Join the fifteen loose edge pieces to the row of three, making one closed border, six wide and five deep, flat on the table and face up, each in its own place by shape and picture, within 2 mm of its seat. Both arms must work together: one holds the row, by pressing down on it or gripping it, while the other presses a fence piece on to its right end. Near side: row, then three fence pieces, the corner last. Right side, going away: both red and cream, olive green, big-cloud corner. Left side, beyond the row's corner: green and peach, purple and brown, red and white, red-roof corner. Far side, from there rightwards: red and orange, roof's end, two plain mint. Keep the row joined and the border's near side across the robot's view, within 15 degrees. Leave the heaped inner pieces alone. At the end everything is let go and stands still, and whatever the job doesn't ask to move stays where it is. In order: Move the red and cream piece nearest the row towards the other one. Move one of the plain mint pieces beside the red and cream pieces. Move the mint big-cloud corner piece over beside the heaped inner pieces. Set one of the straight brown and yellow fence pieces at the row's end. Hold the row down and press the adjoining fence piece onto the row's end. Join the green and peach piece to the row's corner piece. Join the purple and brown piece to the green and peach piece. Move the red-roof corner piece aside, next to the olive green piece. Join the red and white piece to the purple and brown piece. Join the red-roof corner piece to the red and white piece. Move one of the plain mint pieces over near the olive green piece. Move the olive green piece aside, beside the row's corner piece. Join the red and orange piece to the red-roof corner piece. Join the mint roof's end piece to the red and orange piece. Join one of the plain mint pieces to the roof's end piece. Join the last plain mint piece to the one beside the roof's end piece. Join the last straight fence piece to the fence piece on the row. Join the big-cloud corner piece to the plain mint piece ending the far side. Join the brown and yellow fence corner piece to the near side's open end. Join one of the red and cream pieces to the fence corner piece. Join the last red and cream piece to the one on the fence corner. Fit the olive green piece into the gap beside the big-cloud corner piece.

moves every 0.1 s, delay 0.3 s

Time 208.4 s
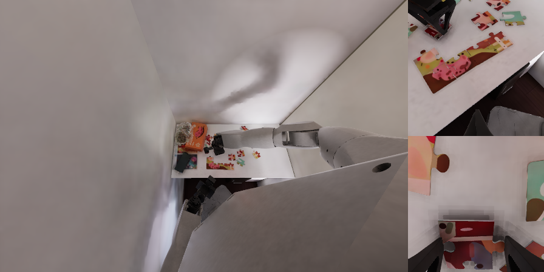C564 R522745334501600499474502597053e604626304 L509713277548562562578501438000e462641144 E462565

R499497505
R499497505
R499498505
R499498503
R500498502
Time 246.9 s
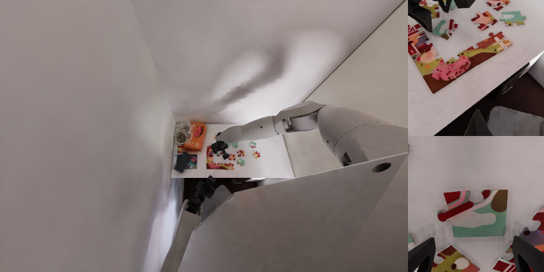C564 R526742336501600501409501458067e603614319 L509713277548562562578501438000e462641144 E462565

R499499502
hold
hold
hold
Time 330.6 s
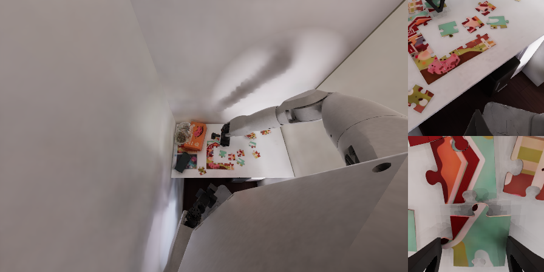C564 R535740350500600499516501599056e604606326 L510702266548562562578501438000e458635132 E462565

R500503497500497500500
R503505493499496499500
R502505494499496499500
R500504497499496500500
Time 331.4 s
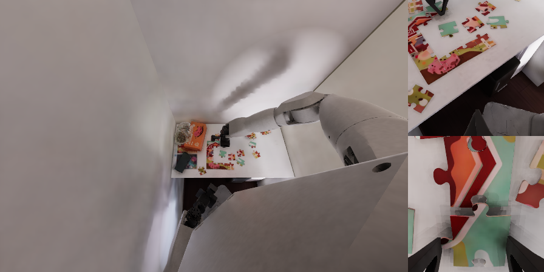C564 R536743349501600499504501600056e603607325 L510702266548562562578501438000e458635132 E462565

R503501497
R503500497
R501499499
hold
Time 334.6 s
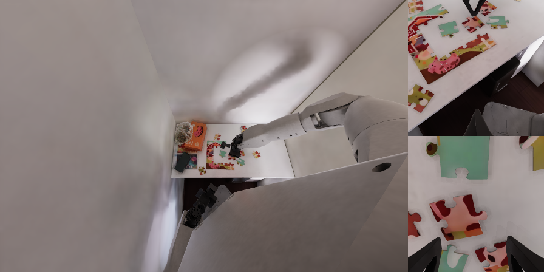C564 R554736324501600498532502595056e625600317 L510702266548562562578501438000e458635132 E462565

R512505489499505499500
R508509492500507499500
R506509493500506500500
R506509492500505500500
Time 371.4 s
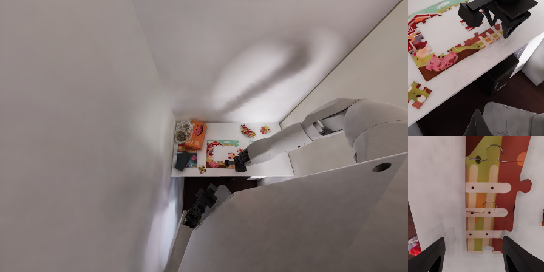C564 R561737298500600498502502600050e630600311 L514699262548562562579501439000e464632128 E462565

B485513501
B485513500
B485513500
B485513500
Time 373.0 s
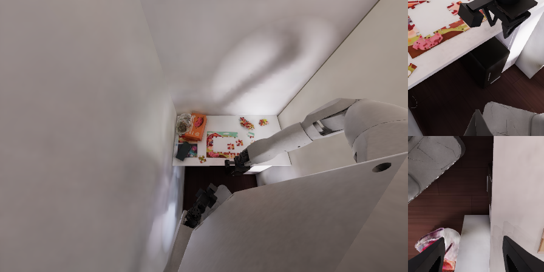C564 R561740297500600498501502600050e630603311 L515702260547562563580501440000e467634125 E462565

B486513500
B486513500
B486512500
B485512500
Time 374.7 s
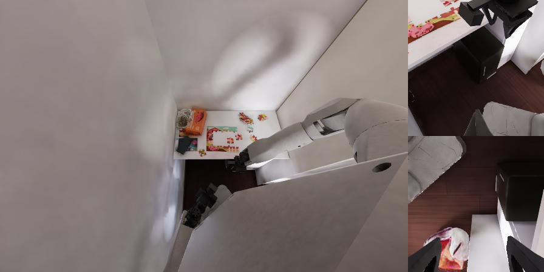C564 R558737302501600496503504600064e626600314 L510701264548562562579501439000e460634129 E462565

R513496537501502500500
R513496537500502500500
R513496539501503500500
R513496540502503500500
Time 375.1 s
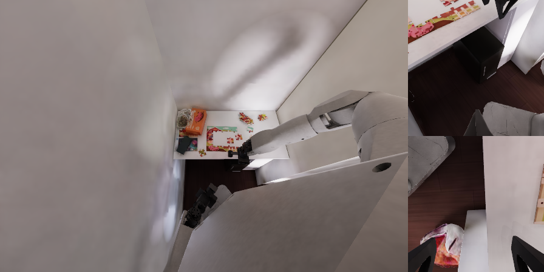C564 R563735316501600497508503600065e629594316 L510701264548562562579501439000e460634129 E462565

R513497539501503500500
R513498537501503500500
R512498539502503501500e501497500
R512497539
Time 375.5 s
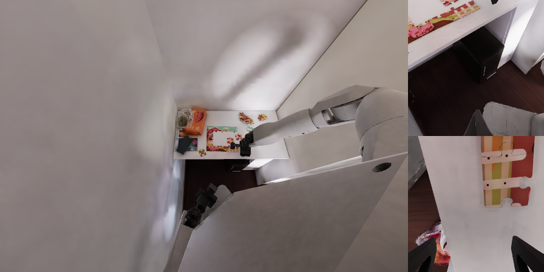C564 R569735330501600496512504599065e629592318 L510701264548562562579501439000e460634129 E462565

R514498536501502500500
R518500532500503499500
R516500535500503499500
R514500536501502500500
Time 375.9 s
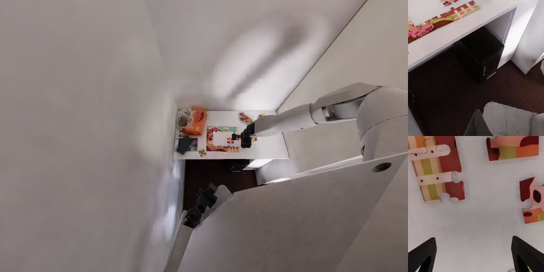C564 R572733346500600498516502599065e629591319 L510701264548562562579501439000e460634129 E462565

R511498539502502500500
R509499536500503500500
R509499535
R510500537501502501500
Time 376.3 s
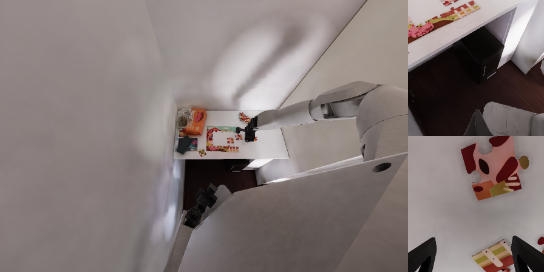C564 R581734359502600498520502598065e627591320 L510701264548562562579501439000e460634129 E462565

R510501534501503501500
R509502529
R503501516
R501505510501501500500
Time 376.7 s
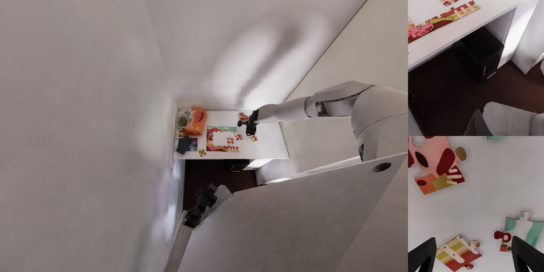C564 R586734372501600497524502597065e624592321 L510701264548562562579501439000e460634129 E462565

R504509507500502500500
R506510507
R504508505500502500500
R504507501
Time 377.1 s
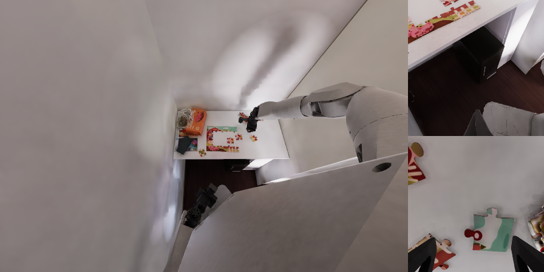C564 R588736378501600498525501597065e620595322 L510701264548562562579501439000e460634129 E462565

R504507498
R504506498500501501500
R504506498
R505506498500502500500
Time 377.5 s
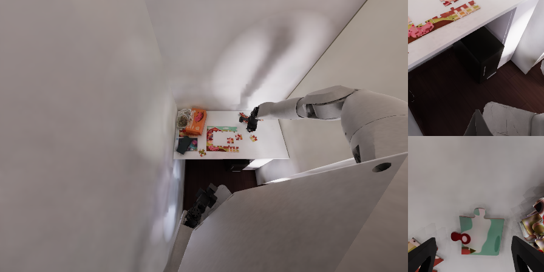C564 R590739380502600499527501596065e618598322 L510701264548562562579501439000e460634129 E462565

R503505499
R500502500
hold
hold
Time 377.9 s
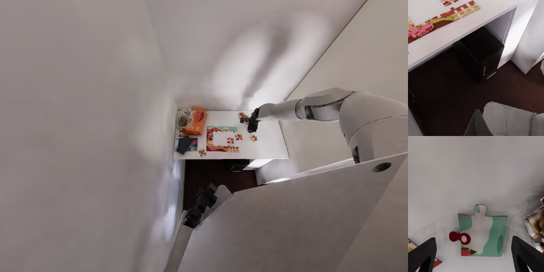C564 R592741379501600498530501596065e617599321 L510701264548562562579501439000e460634129 E462565

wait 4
R501502499
R503505499
R504507498
R504507497
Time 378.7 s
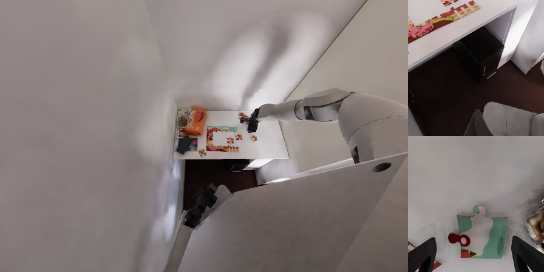C564 R592741380501600499530501596065e617600321 L510701264548562562579501439000e460634129 E462565

R504507497
R503504497
R502502498
hold
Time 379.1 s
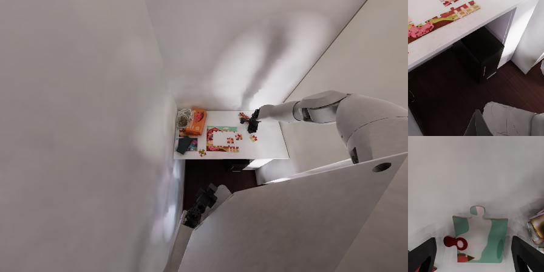C564 R593744380501600499530501596065e615602320 L510701264548562562579501439000e460634129 E462565

hold
hold
hold
R500500499500500500495
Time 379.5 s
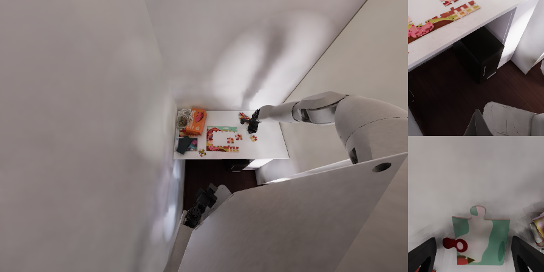C564 R593744379501600499530501595065e615602320 L510701264548562562579501439000e460634129 E462565

R500500499500500500495
R500500499500500500492
R501499500500500500492
R500499500500500500492
R500500501500500500492
R500499501500500500492
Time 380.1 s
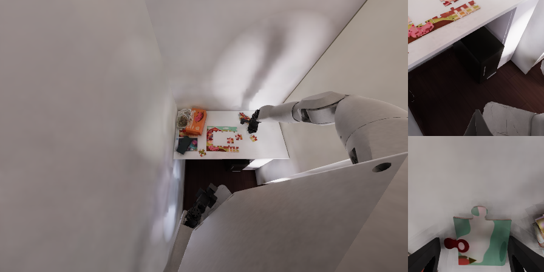C564 R593744379500600498530502595054e615602320 L510701264548562562579501439000e460634129 E462565

R500499500500500500495
R500499500501500500495
R500499501501500500506
hold
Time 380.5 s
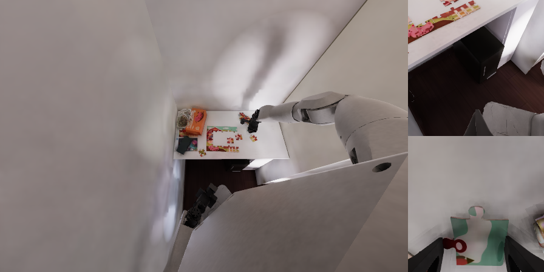C564 R593744379500600498530502595053e615602320 L510701264548562562579501439000e460634129 E462565

hold
hold
R500494503
R501488505
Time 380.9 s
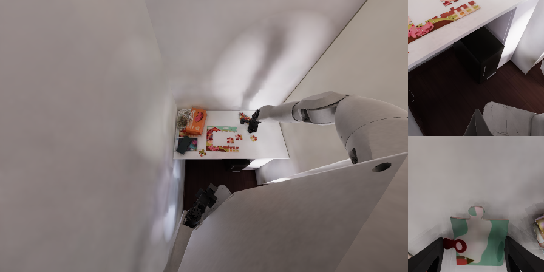C564 R593744379500600498530502595053e616602320 L510701264548562562579501439000e460634129 E462565

R490476505500497500500
R482466504499494500500
R470471509500493501500
R463482510500494501500
R467492504500495500500
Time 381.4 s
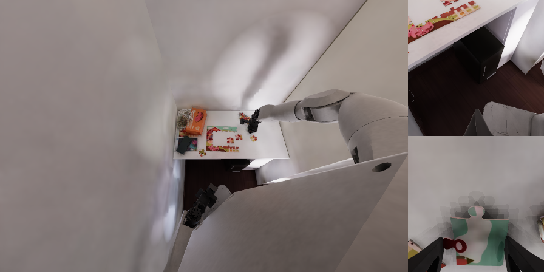C564 R590739378501600497525502597053e617599321 L510701264548562562579501439000e460634129 E462565

R465499498499494501500
R469501498499494501500
R476500500499496500500
R486505500499496500500
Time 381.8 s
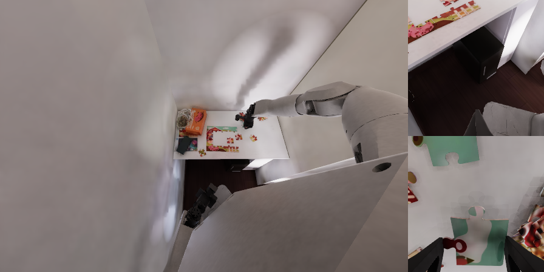C564 R577734382500600500518500598053e616596324 L510701264548562562579501439000e460634129 E462565

R491508502499495500500
R495509500499496500500
R495507498499497500500
R497505497499497500500
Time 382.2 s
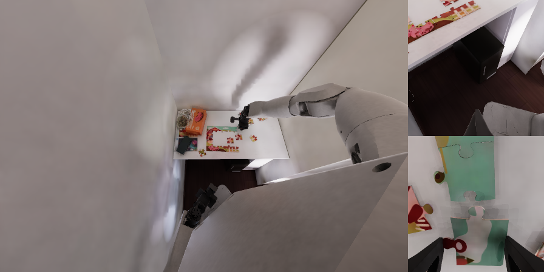C564 R572737382501600499511501599053e611599325 L510701264548562562579501439000e460634129 E462565

R501505497499497500500
R502505498499497500500e499506495
R503505498500497500500e499507495
R503507494499498500500
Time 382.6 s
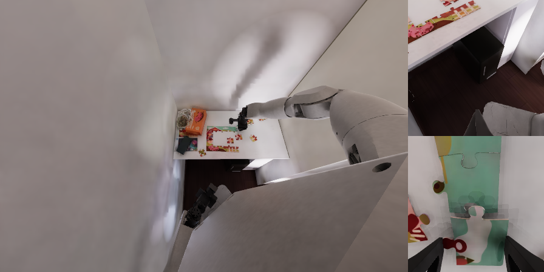C564 R570740381501600499507501600053e608601325 L510701264548562562579501439000e460634129 E462565

R502505494
R501501498
hold
hold
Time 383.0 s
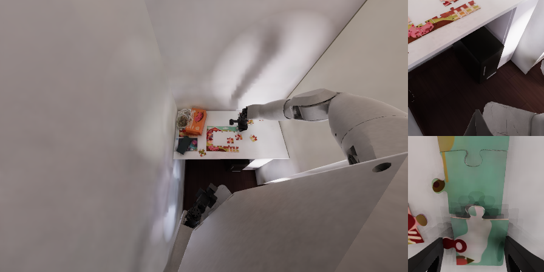C564 R571742380501600499504501600053e608603324 L510701264548562562579501439000e460634129 E462565

hold
hold
hold
hold
hold
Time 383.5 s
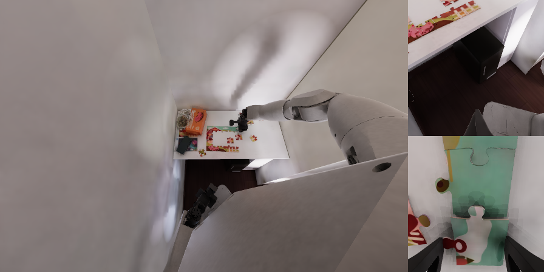C564 R571742380501600499503501600053e608603323 L510701264548562562579501439000e460634129 E462565

R501502500
R502505499
R502505499
R499503498
R499502498
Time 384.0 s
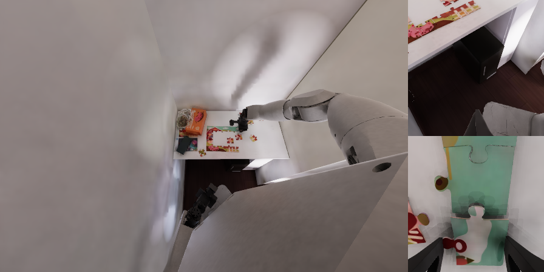C564 R572742381501600499504501600053e607603323 L510701264548562562579501439000e460634129 E462565

hold
hold
hold
hold
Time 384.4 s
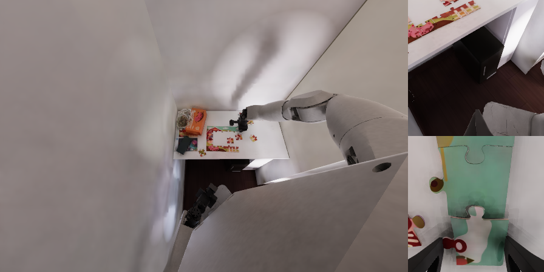C564 R572743381501600499503501600053e607604323 L510701264548562562579501439000e460634129 E462565

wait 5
R500499499
R500500498
hold
hold
hold
hold
R500499500500500500514
R500499500500500500506
hold
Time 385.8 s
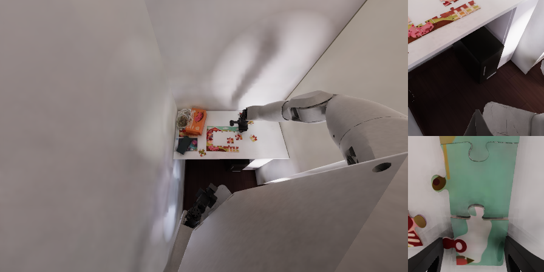C564 R572744380501600498503502600053e607604323 L510701264548562562579501439000e460634129 E462565

hold
hold
hold
R500493500500500500510
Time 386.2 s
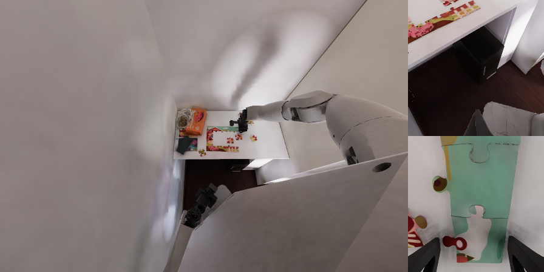C564 R572744380501600498503502600058e607604323 L510701264548562562579501439000e460634129 E462565

R500487500500500500510
R507480495500507500506
R517475493501516500500
R526478486501519500500
R535487477500518499500
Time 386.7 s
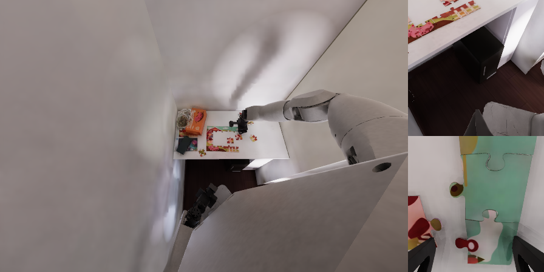C564 R571741377501600497506503600068e611601323 L510701264548562562579501439000e460634129 E462565

R527497479498510498500
R526500478498510498500
R521498478500515500500
R514497484500510501500
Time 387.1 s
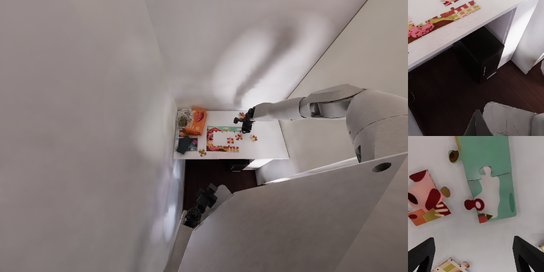C564 R581734371500600498529502596068e623595320 L510701264548562562579501439000e460634129 E462565

R525499483499511499500
R526499481500516499500
R526500477499518499500
R527502477499518499500
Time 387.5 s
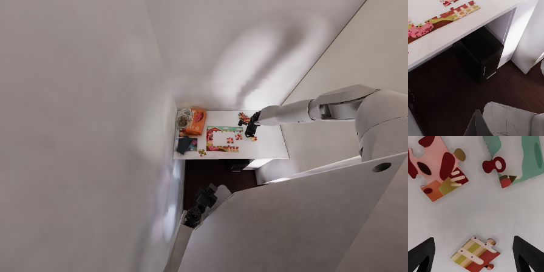C564 R586734365499600499545502589068e629592317 L510701264548562562579501439000e460634129 E462565

R522505482500518499500
R517507486500516499500
R510505491500510500500
R504506500500509500500
